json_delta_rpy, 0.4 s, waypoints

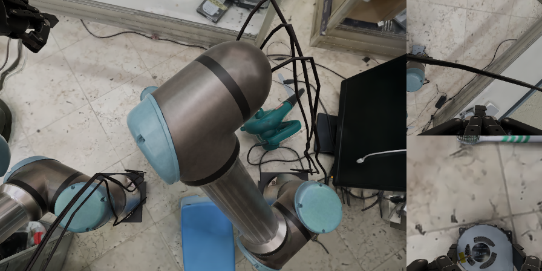R 312 149 8, 1 0 -100, -93 -36 -1, 73. L 366 287 586, 49 -13 -86, 75 57 34, 0. Camera 82 -4 956, 17 0 -99, 0 -100 0

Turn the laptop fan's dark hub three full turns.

{"right": {"position": {"x": 2.5, "y": -6.4, "z": 36.9}, "rotation": {"roll": 3.3, "pitch": 2.9, "yaw": -1.0}, "grip": 0.38}, "left": {"position": {"x": -1.7, "y": -5.2, "z": -1.9}, "rotation": {"roll": -0.9, "pitch": -0.1, "yaw": -0.5}}}
